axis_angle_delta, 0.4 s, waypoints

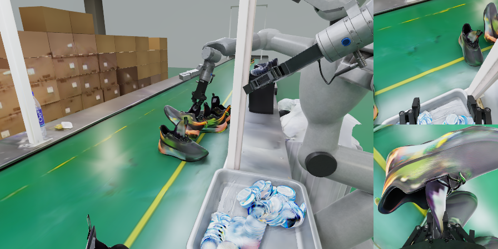R 555 -127 161, 26 15 -96, 81 -57 13, 13. L 255 425 377, 76 -31 -57, -37 -93 0, 70. Camera 249 939 463, 30 -89 -34, -95 -32 0

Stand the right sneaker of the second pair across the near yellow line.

right position: -2.9 1.0 1.3; rotation: -0.66 0.54 0.52 21.2; gripper: 0.0
